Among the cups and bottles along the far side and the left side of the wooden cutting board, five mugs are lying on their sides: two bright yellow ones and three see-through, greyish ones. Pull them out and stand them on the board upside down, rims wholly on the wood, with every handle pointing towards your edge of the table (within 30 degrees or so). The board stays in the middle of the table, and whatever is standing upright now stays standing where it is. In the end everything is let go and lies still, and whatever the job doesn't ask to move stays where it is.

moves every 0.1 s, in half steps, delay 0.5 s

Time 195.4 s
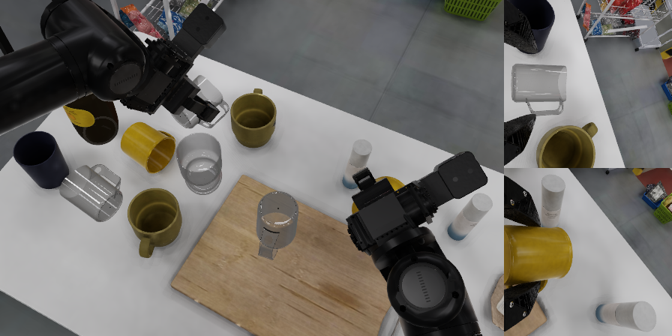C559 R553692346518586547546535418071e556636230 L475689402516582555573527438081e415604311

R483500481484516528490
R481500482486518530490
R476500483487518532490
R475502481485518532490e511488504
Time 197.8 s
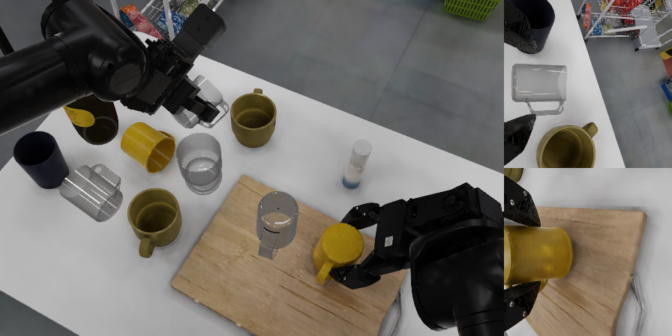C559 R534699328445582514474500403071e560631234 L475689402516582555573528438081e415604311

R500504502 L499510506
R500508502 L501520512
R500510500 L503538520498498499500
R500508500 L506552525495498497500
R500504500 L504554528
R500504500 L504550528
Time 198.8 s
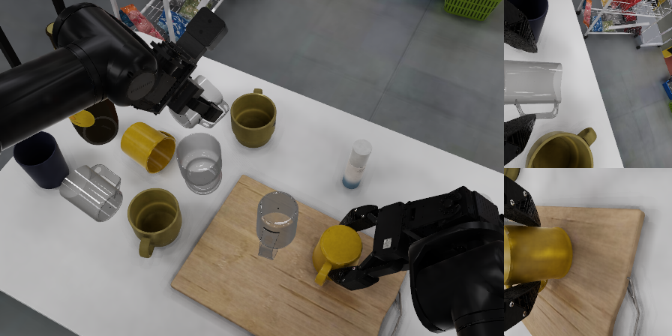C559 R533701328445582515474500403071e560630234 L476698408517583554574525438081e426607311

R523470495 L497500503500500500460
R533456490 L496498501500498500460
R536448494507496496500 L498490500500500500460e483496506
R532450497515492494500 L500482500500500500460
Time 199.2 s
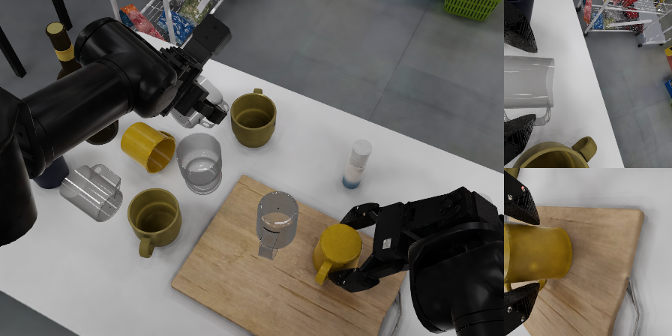C559 R533700328445582515474500403083e560630234 L478705411517583553574525438076e438610309

R520462497521486491508 L498456500500498498490
R512476497524484488508 L499436502499498494490
R504484501526484488507 L503420505498498490490
R504490499524484490500e524502470 L505418503497496488490
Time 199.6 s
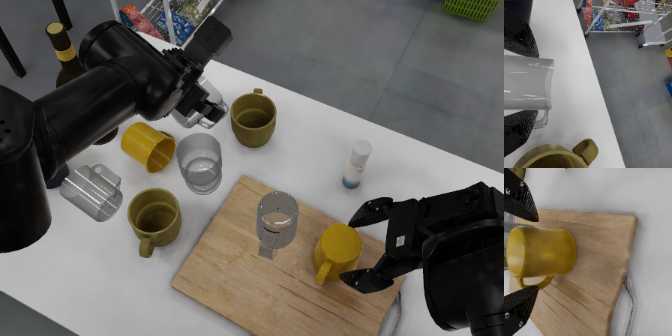C559 R538693327445582516475502403085e564630231 L477705412516583553574526438068e439609309

R504494499519488492500e521500477 L509428502497496488490
R506494499518488490500 L521436493497496486490
R502490500522484489500 L535438482496496484490
R504492499519486492500 L537444481497496486490
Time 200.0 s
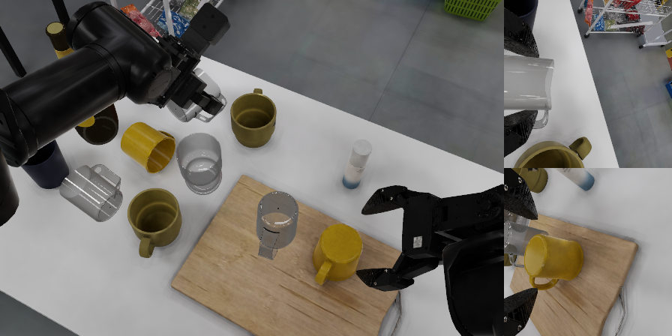C559 R541687328449583524486520403092e569631226 L476695411517584552575523438068e431606312

R504494499517488492500 L542456476498496490490e489504498
R504494499518488490500 L551466465498498492490e495512497
R504494499518488488500 L564468456495500489490
R501498498511492493500 L541478474496500493490
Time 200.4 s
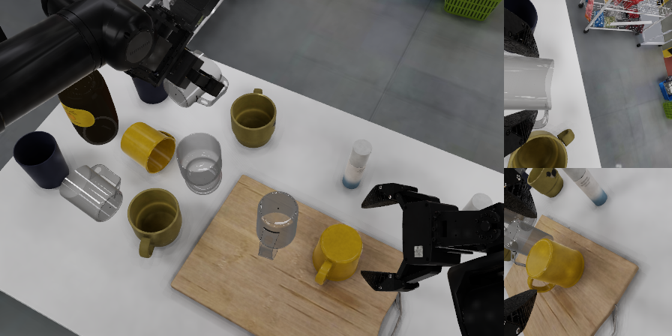C559 R541684328452582532498535407092e573631221 L480683409523583550579514440068e425602313

R500496500510492491500 L537480475499500494490
R502494500514490489500 L547480464499498494490
R502492500518488488500 L561476453498500492490
R504498499510492491500 L540484470
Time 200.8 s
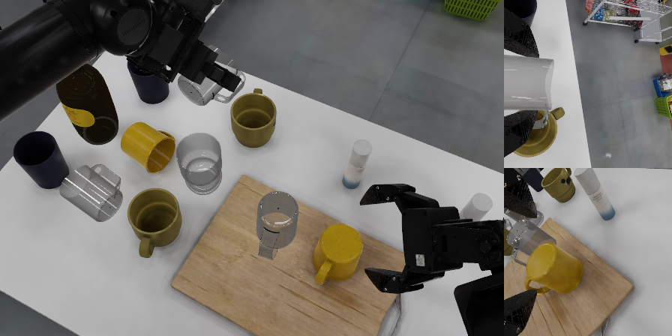C559 R542683329455580539509547412092e575631218 L489676402527583549581508442068e422602313

R503498497508492492500 L540486470497500497490
R502494501514490489500 L547482464497498495490
R504492501517488486500 L567478451496502493490
R502496500510492489500 L542484470e515520494
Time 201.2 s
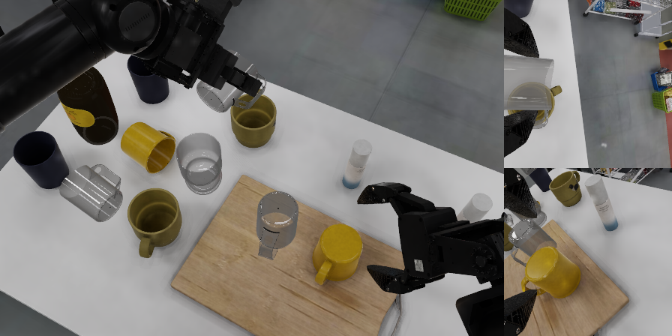C559 R541681329457579544518555418092e576631216 L498672396529583548582505443068e423603313

R501496498510492489500 L540484470499500494490e517522492
R502494501516490488500 L551482463498498492490
R502494500517488486500 L565480452498500492490
R501498498508494492500 L544486469
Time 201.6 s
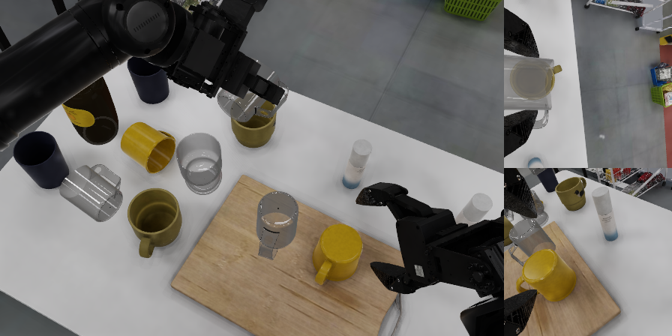C559 R542680330460578548528561425092e578631214 L507669389531583547582501443068e425606312

R500496498510492491500 L540486470497500495490
R502494500513490487500 L548482466497498495490
R504494499515488484500e503504487 L563478454496500493490
R500496500510492489500e498506492 L542484470499502494490
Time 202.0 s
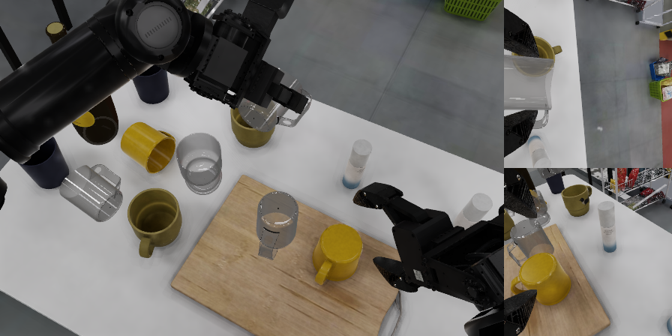C559 R542679330463576554537565434092e580630212 L516666382533582546583498444068e429609311

R502496501512494489500 L541484474496500493490
R499492502516490482500 L548480470496498491490
R500494498512490483500 L551480465496500491490
R498494499514488480500 L544484469496500493490
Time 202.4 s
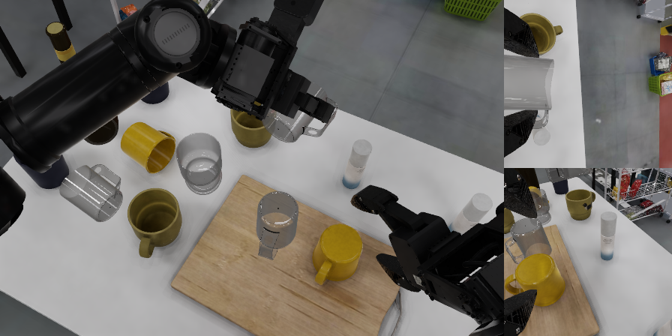C559 R542677330466574558547567443092e581630210 L525664375535582545583494445068e433611310

R502492501518486473500 L541484474496500493490
R500492500522486470500 L539484474496502493490
R498492499522486472500 L532488480497500495490
R498494499520486473500 L527490485497498495490e521504493
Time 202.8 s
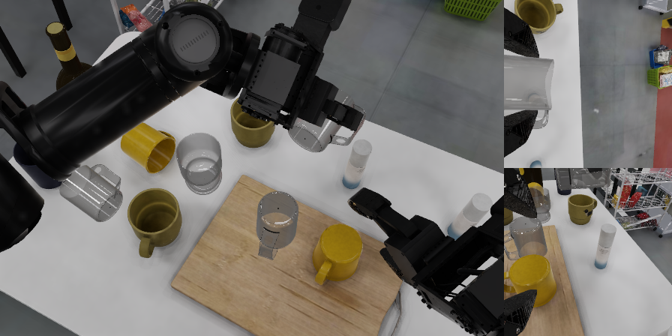C559 R541676331470572563557566452092e581630208 L534661369540581543583489445068e437612309

R500492500520486471500 L527490485
R498490500520486471500 L523492486497500497490
R498492499520486473500 L523492486497500495490
R498494499520486471500 L519490492
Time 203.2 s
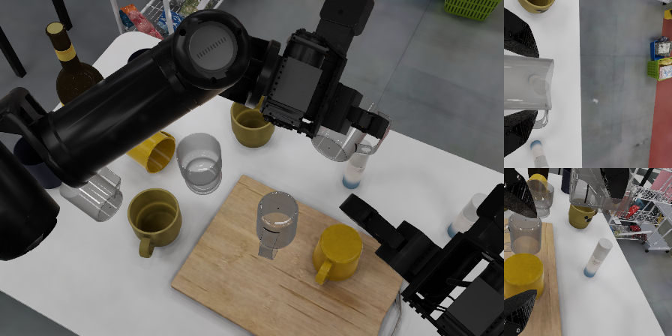C559 R541674332477567571574560468092e583629205 L541658365543581541582484445068e441613308

R500496498520486471500 L515492492
R496494501519488469500 L509496496
R498494500517490467500 L504496499
R494494499515492468500 L500496500
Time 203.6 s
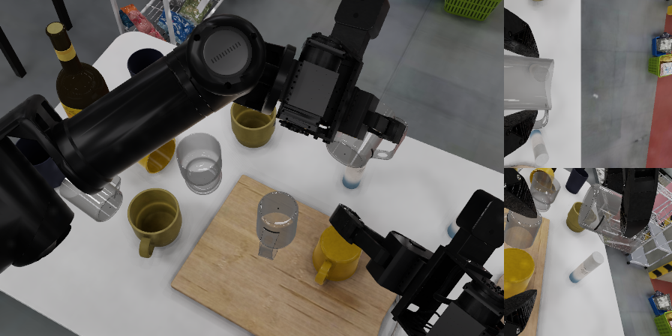C559 R541671333483559579587546485092e584629202 L546657362545580539582481446068e444614307

R498492500515494466500 L500496500
R499492502514494464500 Le493490506
R499490502514494464500e494508501 Le492488508
R499492502515496466500e492510500 L499498502
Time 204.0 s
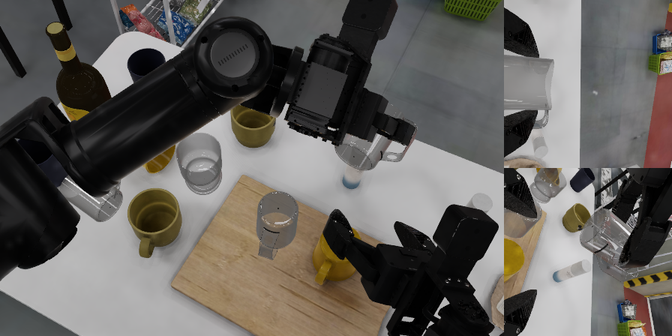C559 R541670333488551585596526498092e585628200 L548657360545580539582480446068e445614306

R494492501515496466500
R494494501513494466500
R495492503515494466500
R499490502514496464500
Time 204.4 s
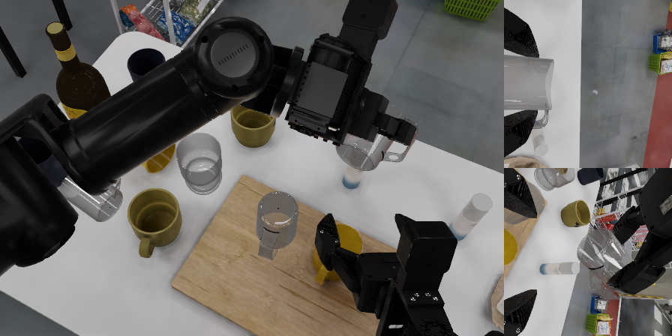C559 R541668334496543590600500504092e585629200 L548657361545580539582480446068e445613307

R494492501512496464500
R495488505512496464500
R495488505512498464500
R497490505512502462500
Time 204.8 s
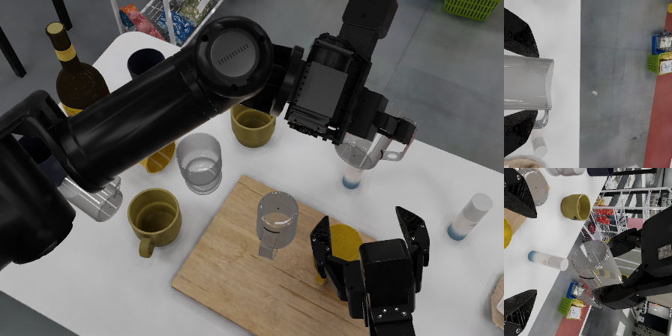C559 R541666335503533594597475506092e584630201 L548657360546580539582480446068e444612307

R497490505512504462500
R495488505510504463500 Le493490506
R496488507510504463500 Le493490506
R494486508510504463500 L497500503
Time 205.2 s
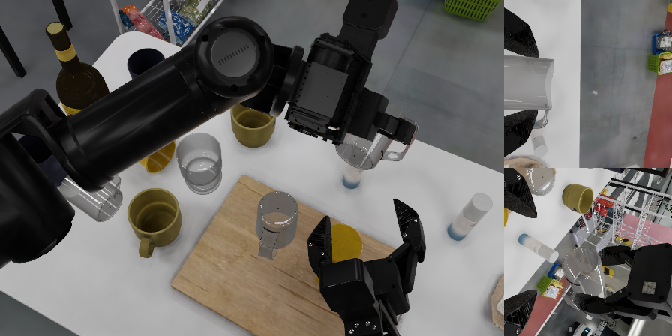C559 R540664335508523597587450505092e583629204 L548657360546580539582480446068e444612307

R496488507510504463500e479512523
R496488507510506463500e475514526
R495492505506510464500
R491490506506510464500
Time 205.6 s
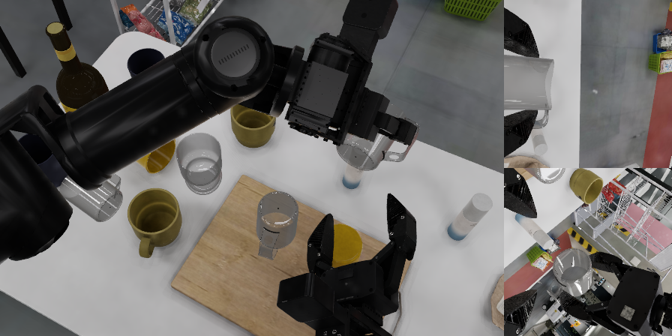C559 R539661336515512598570429497092e581630209 L548656360546580539582480446068e444611307

R492482510508510465500
R494488510506510466500
R494488508506510466500
R495490505506508472500
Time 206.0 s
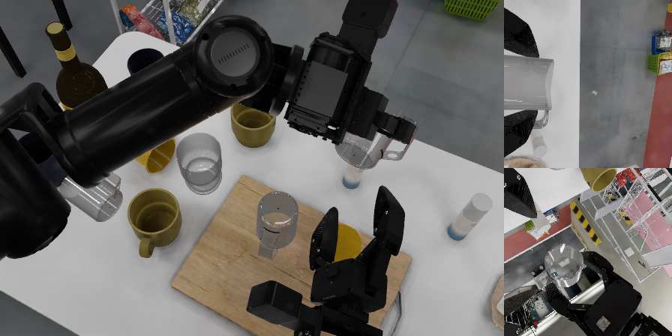C559 R539659337522501597548413490092e576632215 L548657360546580539582480446068e443611308

R495492505503506479500
R501494504504504489500
R500496502
hold
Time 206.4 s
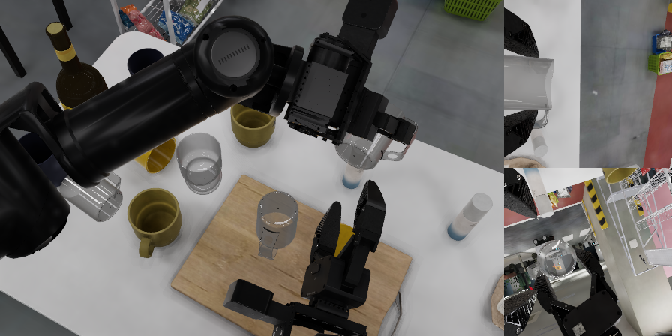C559 R537656339528490595524404483092e570633221 L548657360545580539582480446068e443611308

hold
hold
hold
hold
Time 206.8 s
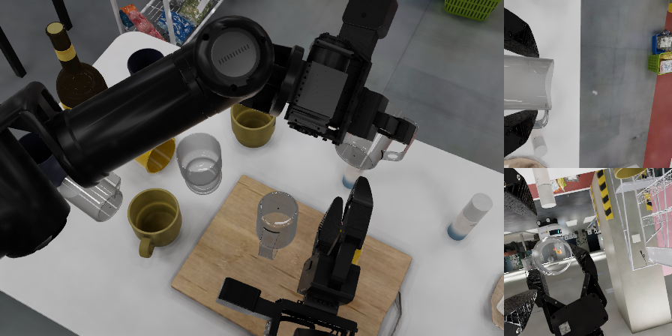C559 R537656339530486594515403481092e567634224 L548656360546580539582480446068e443611308

hold
R502496510
R505494521
R512490540
R517488554
R520486557
R521486553
R518490543
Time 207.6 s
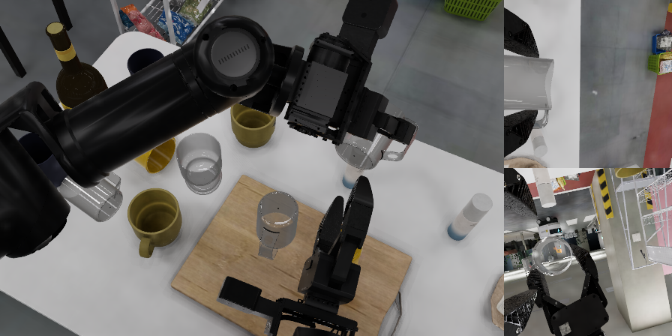C559 R537655341530485594515403480092e566633226 L548656360546580539582480446068e443611308

R515492538
R509496522498500500460
R507496511498500500460
R503498505500500500460
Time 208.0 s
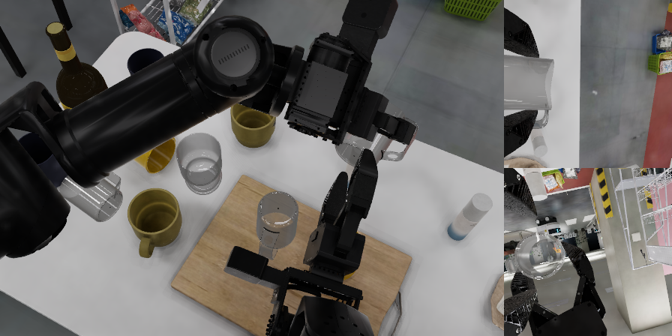C559 R540653351529485594515403480092e565631230 L548656360546580539582480446068e443611308

R505500505500500500460
R505502503500502500460
R506502501498502500460 Le497492505
R506502501498502500460 L501500496498502499514e495492505
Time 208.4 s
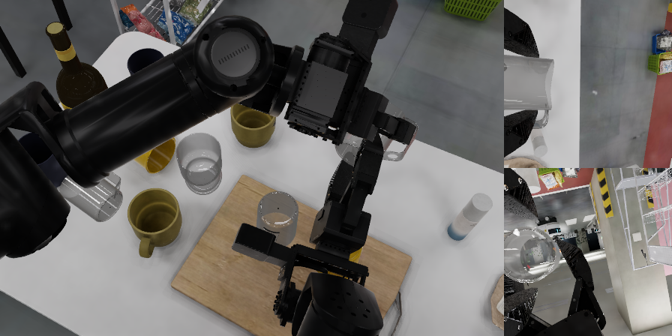C559 R542652356529486594515403481073e564629233 L548656360546580539582480446068e443611308

R506502501 L501498496500502500514
R504502501 L501498496500500500512
L498498500500500500506
L494496499
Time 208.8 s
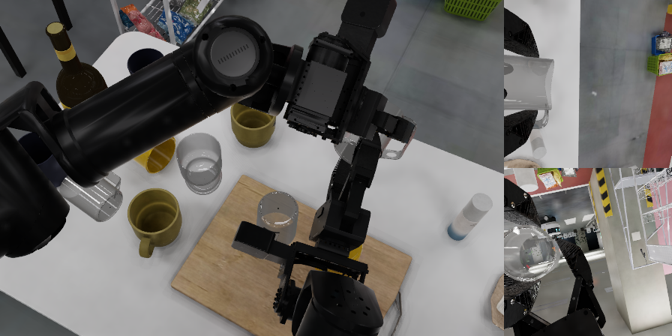C559 R541652357529485594515403480068e563629233 L547657361545580539582480447068e443611308

L489490498
R498504492500498502490 L484476492
R496510484501496506490 L476464485
R494528466502492516490 L461466484502504500500
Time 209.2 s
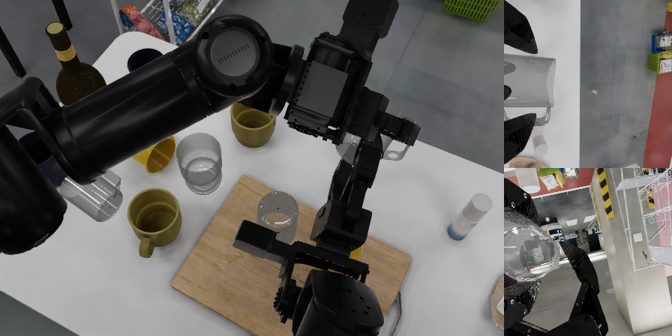C559 R542653357530486594515403481068e563629233 L548656360546580538581479446080e442610308

R491542451504490526490 L449472485502506501500
R492550440501488531490e525534432 L433494493505512505512
R490550441499488531490 L429508494507518504512
R496534458499492523490 L445514501505510503510
